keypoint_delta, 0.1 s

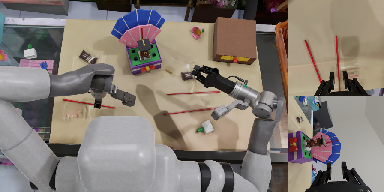R 177 809 353, -87 0 49, 11 -97 19, 22. L -189 971 290, -17 98 3, -17 0 -99, 20. Camera 1040, -1 95 31, 100 1 0

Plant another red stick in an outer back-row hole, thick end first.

R500500500500505500501496501 L498516500500500494501500502
